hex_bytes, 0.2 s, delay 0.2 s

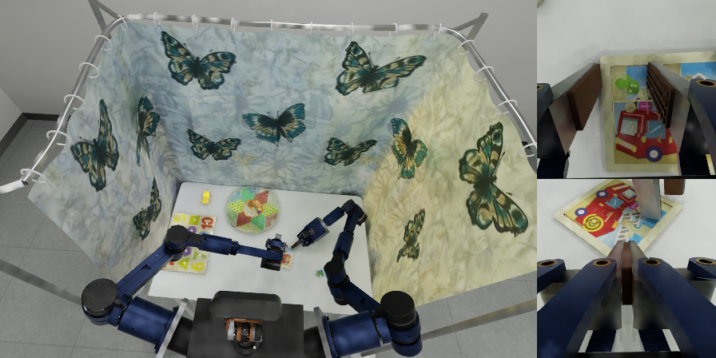R 151 1368 548, -69 64 -34, -44 0 90, 0. L 62 1368 548, 5 94 35, 97 4 -24, 38. Camera 1390, 1 82 57, 100 -2 0

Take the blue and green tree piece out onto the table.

800800800800800800FFF80A8257FF7E88137F07EF
